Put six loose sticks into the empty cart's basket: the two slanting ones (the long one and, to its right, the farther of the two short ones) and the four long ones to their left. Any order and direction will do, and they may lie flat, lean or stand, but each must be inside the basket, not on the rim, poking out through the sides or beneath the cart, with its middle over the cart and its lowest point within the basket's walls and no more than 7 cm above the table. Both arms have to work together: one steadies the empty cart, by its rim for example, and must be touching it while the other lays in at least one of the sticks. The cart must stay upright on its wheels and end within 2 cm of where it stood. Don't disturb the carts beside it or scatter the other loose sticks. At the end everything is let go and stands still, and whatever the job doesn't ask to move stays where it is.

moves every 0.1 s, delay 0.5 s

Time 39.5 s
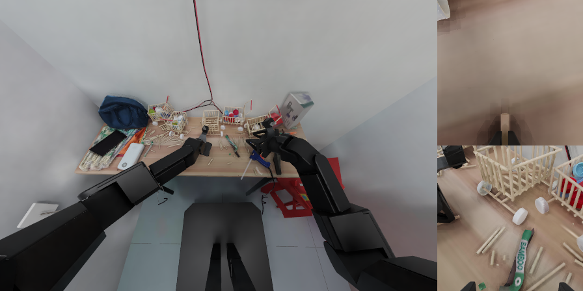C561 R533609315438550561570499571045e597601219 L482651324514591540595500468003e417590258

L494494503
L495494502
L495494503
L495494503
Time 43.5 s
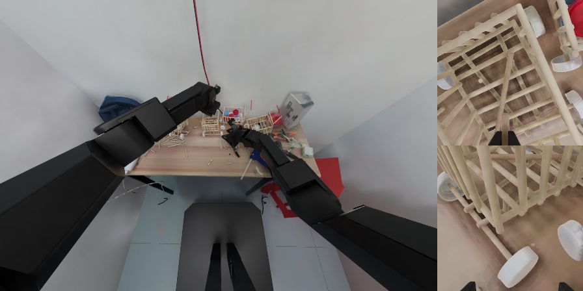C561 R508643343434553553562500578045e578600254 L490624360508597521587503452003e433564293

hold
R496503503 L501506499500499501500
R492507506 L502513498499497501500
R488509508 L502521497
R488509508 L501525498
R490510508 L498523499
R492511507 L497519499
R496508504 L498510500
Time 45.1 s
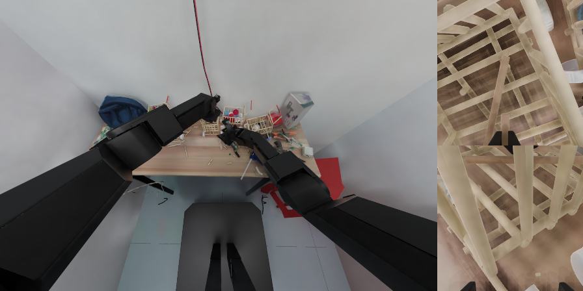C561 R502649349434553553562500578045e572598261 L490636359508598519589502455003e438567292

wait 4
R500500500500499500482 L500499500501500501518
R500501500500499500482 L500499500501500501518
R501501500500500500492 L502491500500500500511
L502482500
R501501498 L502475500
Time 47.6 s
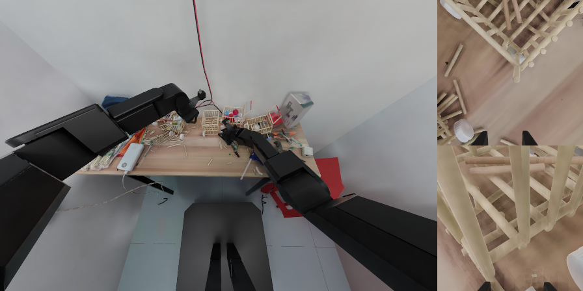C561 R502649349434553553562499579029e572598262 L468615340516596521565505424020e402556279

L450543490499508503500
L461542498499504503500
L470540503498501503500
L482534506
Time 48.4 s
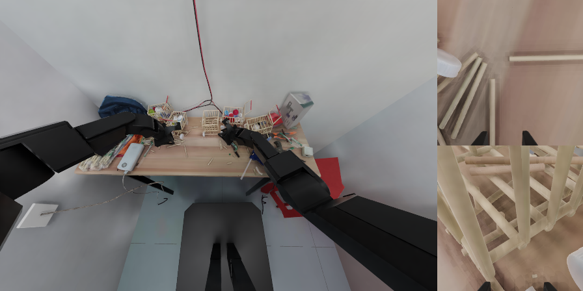C561 R502649349434553553562499579029e572598262 L439639327525596516529508405020e389552268

L497498504
L497498504
L497498504
L497499502
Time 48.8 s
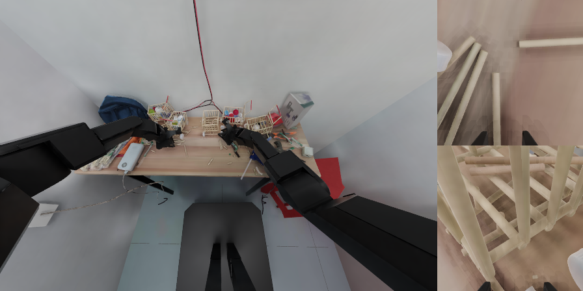C561 R502649349434553553562499579029e572598262 L437648328524596513527507404020e393556271

L498500500
hold
hold
hold
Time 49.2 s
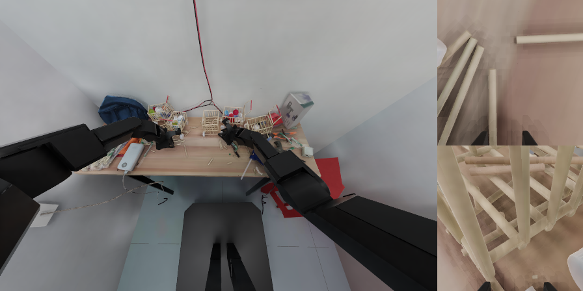C561 R502649349434553553562499579029e572598262 L437648328524596513528506404020e393556270

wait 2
L499501501
L498504502
L498506503
L501507503
L504507501
L503507500
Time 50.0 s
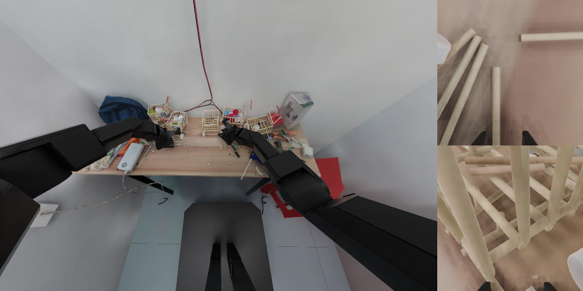C561 R502649349434553553562499579029e572598262 L437649328523596514529507404020e393557270

L502508499
L502509499
L503506498
L500500500500500500500
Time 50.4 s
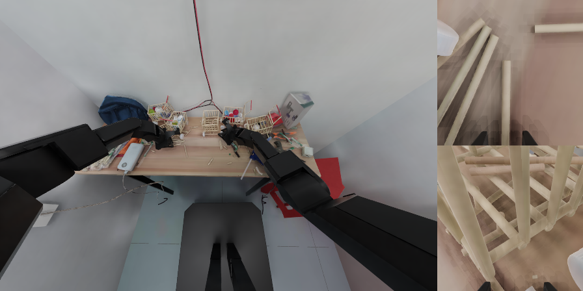C561 R502649349434553553562499579029e572598262 L435650330523596515530507405020e394557271

hold
L500499500
L500498499
L500497499
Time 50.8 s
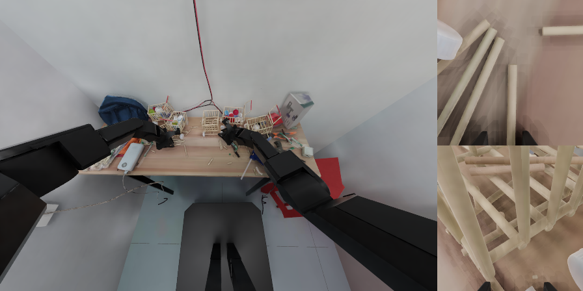C561 R502649349434553553562499579029e572598262 L435652330524596515530508405020e395558271

L500498499
hold
L500499498
L500500498500500500485
L501501498500500500485
L501501498499501500494
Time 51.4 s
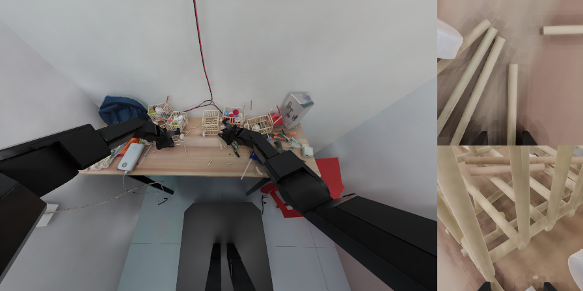C561 R502649349434553553562499579029e572598262 L435652331523596515530508405020e395558271

L501501498
hold
hold
L501494497
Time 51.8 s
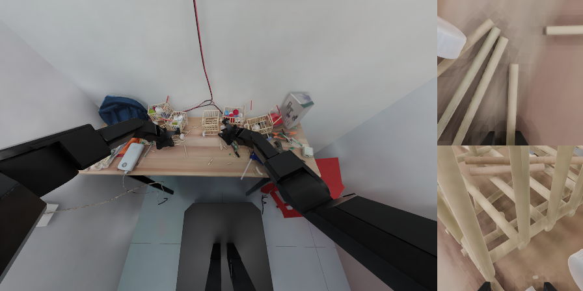C561 R502649349434553553562499579029e572598262 L435652331523596516530508405007e395558271

L501489496
L504477494500500499500
L501467493501498499500
L503464496502497499500
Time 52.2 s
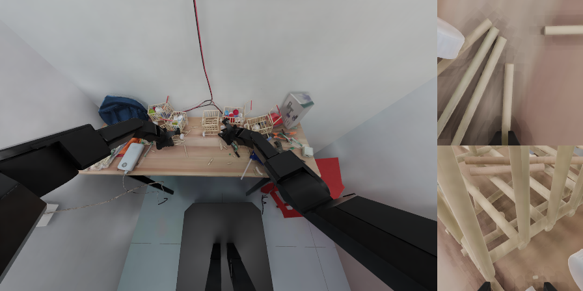C561 R502649349434553553562499579029e572598262 L435652331523596516530508405003e395558271

L508465497501497499500
L509478498
L504488501
L497494502
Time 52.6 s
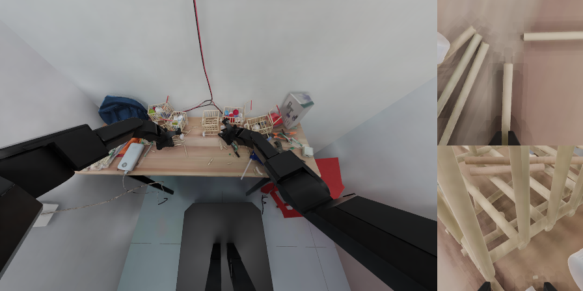C561 R502649349434553553562499579029e572598262 L436648328522597513530506405003e393557270

L496494502
L496494503
L496494503
L498496501
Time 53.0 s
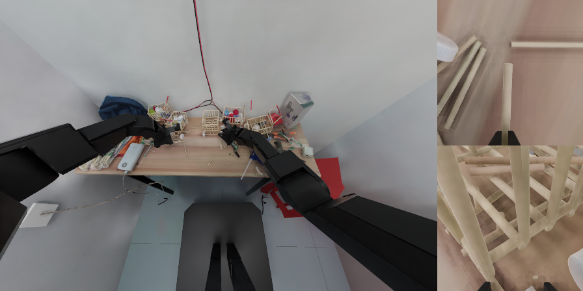C561 R502649349434553553562499579029e572598262 L439640326522597514533506406003e389554267

L500497501
L501498500
hold
hold
L504489501500497500500
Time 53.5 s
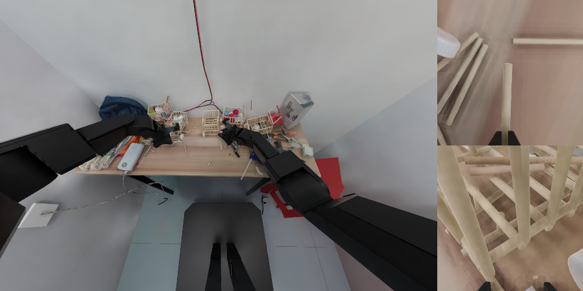C561 R502649349434553553562499579029e572598262 L438639326522597514533506406003e389553266

L508480501501495501500
L516472502501496501500
L521470502500495500500
L530465510501493500500
L538461514501492501500
L550463521501492500500
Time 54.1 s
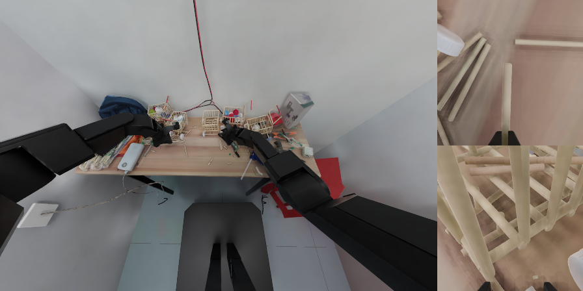C561 R502649349434553553562499579029e572598262 L438637327521597515537506407003e388553266

L563468524501492499500
L564476528501491499500
L561480530500490500500
L558489534499489500500
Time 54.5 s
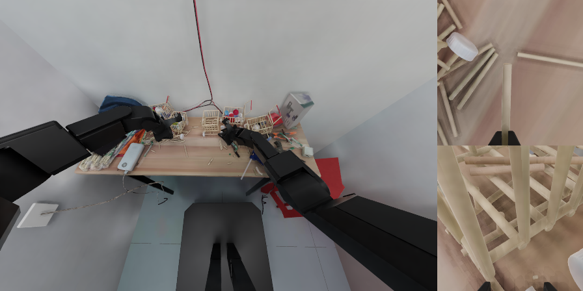C561 R502649349434553553562499579029e572598262 L443626328514598516549507413003e388552266

L554495538500489501500
L547505538499489502500
L544511537499489503500e559493534
L532519530499491503500e551492527
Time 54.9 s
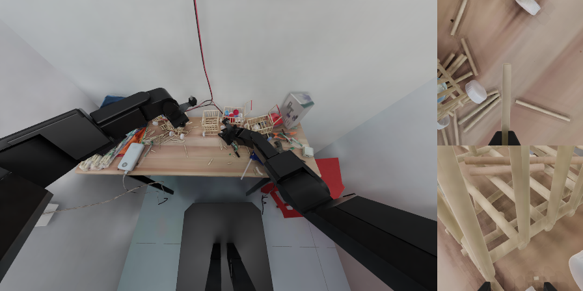C561 R502649349434553553562499579029e572598262 L461615337509598518563508422003e399555277

L524523522498495504500
L510531511498496503500
L506534503498498503500
L502536499498499502500
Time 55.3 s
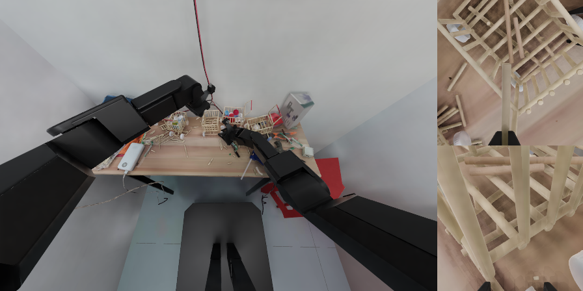C561 R502649349434553553562499579029e572598262 L481613351507598518575507434003e418558290

L503542495498500502500
L503540493498501503500
L503533494498501503500
L504519497
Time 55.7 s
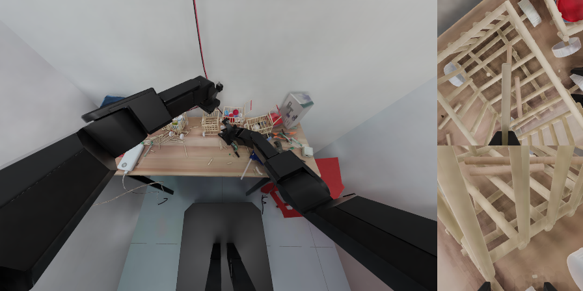C561 R502649349434553553562499579029e572598262 L489620360505598519580508440003e432557296

L504510496
L505506496
L506505496
L506505496
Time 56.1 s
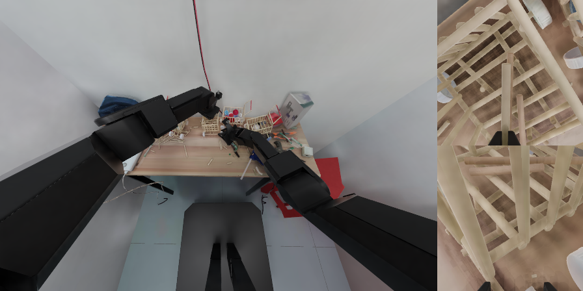C561 R502649349434553553562499579029e572598262 L488632361505598518580507441003e436560296

L506505496
L506504496
L502503497
hold
hold
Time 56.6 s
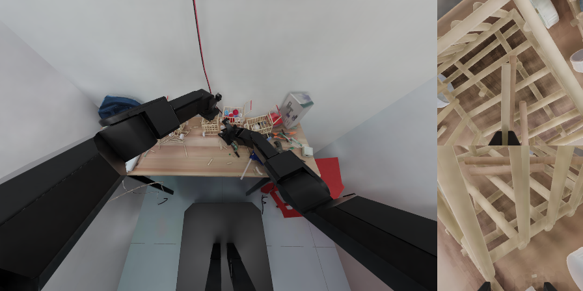C561 R502649349434553553562499579029e572598262 L488634361504598518580508441003e438561296

hold
hold
L500500500500500500509
L500499500500500500509
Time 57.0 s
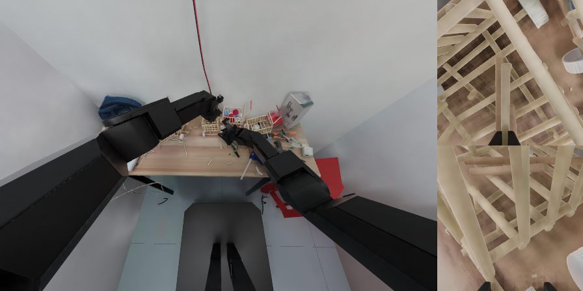C561 R502649349434553553562499579029e572598262 L489636360503598517580508440003e439561296

L500499500500500500507
hold
hold
hold
L501492500
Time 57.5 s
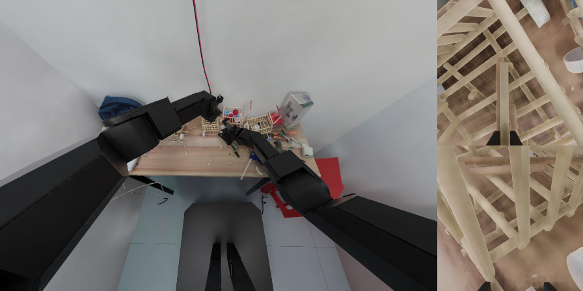C561 R502649349434553553562499579029e572598262 L489636360503598517580508440008e439561296

L501484500
L502472501
L500463503
L492456506504502500500
L490451507505505500500
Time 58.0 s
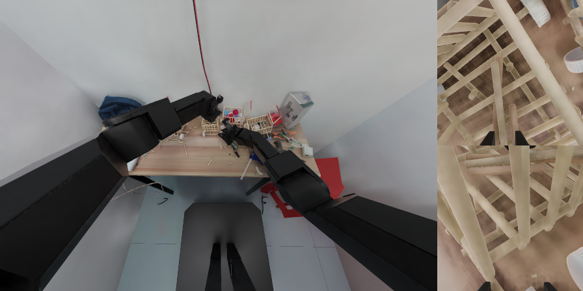C561 R502649349434553553562499579029e572598262 L489636360503598517580508440011e439561296

L486453499506509501500
L480456493507511502500
L470465485508514503500
L464472480509515503500
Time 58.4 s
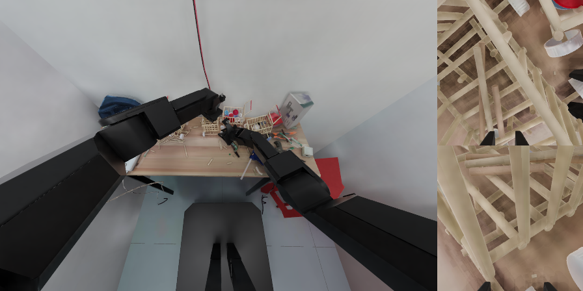C561 R502649349434553553562499579029e572598262 L491630357501599515578509438011e436560296

L461483477509516504500e449477482
L462490475508517504500e453478480
L461496476508517506500
L462498479508515505500
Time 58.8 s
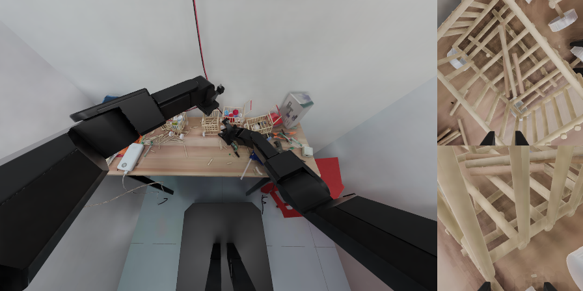C561 R502649349434553553562499579029e572598262 L486615355501598521570515430011e425554295

L463506478506515505500
L463510478506516505500
L462516477506515505500
L462519478505514505500
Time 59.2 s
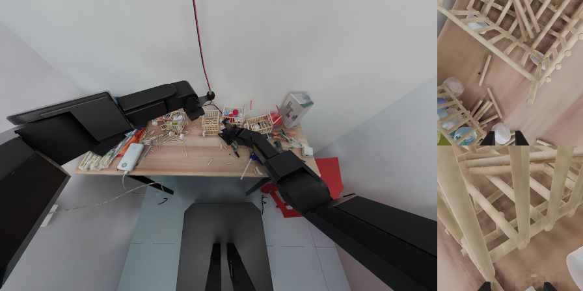C561 R502649349434553553562499579029e572598262 L472612346501595532550528418011e408548287

L463522480505514505500
L464524482505514505500
L463530484504513505500
L462534488505513506500
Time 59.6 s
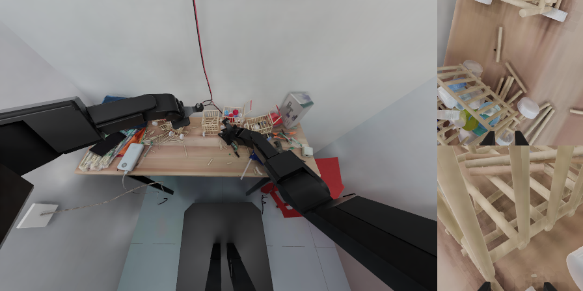C561 R502649349434553553562499579029e572598262 L459614340503590544527541413011e395544279

L463539495504511506500e494510487
L465541500504509506500e499514492
L475536510503504504500
L486529519502502503500
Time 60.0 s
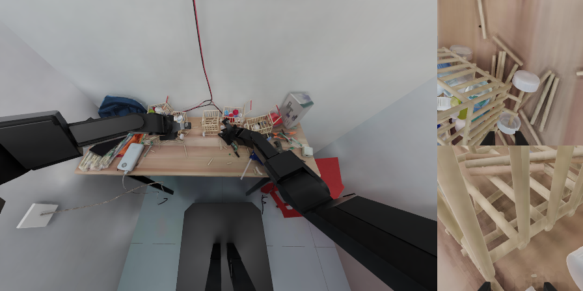C561 R502649349434553553562499579029e572598262 L448623334509585551504551414011e388543271

L500523521
L502521515
L498512508
L495504504
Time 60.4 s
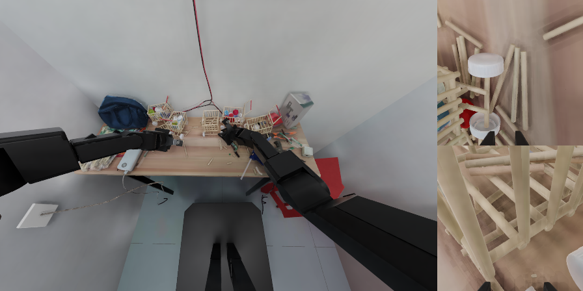C561 R502649349434553553562499579029e571598262 L437638331514582555484557419011e387548268

L497500501
hold
hold
hold
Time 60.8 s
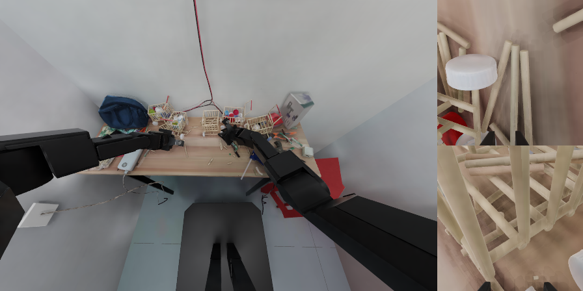C561 R502649349434553553562499579029e572598262 L437647338514582556482558421011e392552272

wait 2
L500501502500500500488
L501503504500500500488
L503505506
L505505506
L504505505
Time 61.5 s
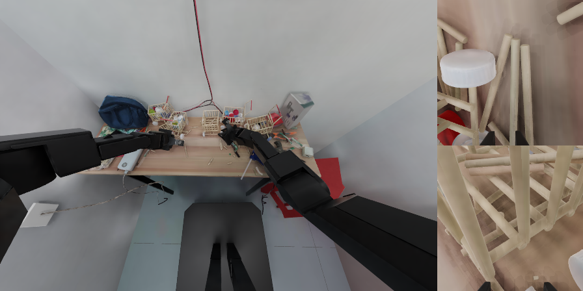C561 R502649349434553553562499579029e572598262 L436648339513582556482558420011e393553272

L502506504
L501507503
L502508502
L502508501
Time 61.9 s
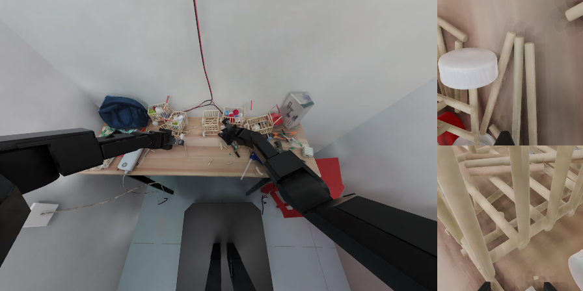C561 R502649349434553553562499579029e572598262 L436649340513582556482558421000e394554273

L502508500
L502505499
L502505498
L500500500500500500500
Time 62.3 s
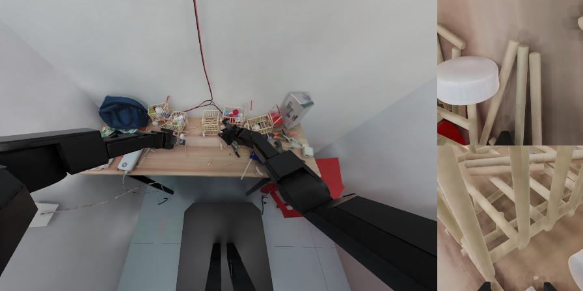C561 R502649349434553553562499579029e572598262 L437651342513581557482558421000e396555274

hold
hold
hold
L500502497
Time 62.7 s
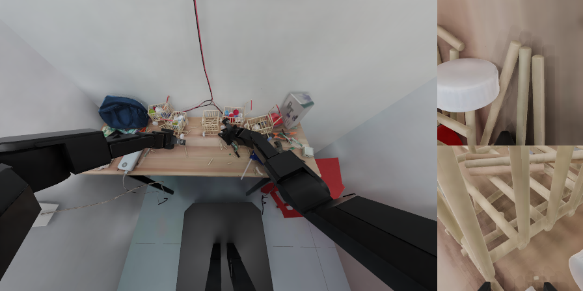C561 R502649349434553553562499579029e572598262 L437652343513581558482559421000e397556275

L499504495
L498504489
L496504484
L495503477
L493503472
L492502472
L492502474
L493502476
L493501478
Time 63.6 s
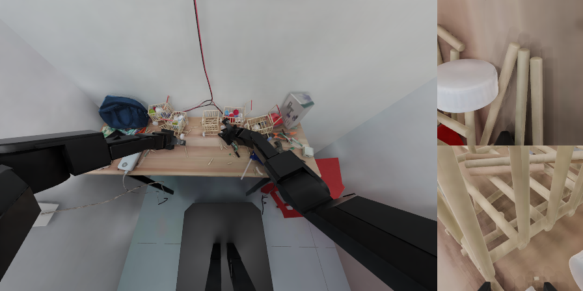C561 R502649349434553553562499579029e572598262 L437652342513579559483561422000e396556274

L494495484497500501500
L495489490496501501500
L495483496491501500500
L494481498487500500500
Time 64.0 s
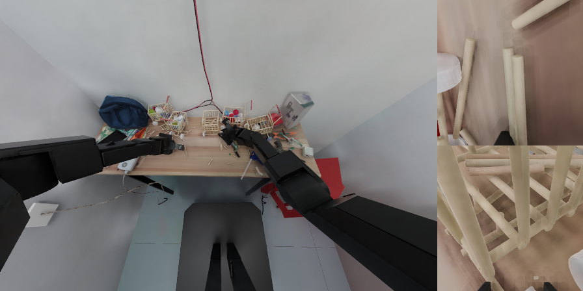C561 R502649349434553553562499579029e572598262 L436652335513580559483560422000e393556270

L494474504487500501500
L496473504485500501500
L498474503484500501500
L500476502484500501500
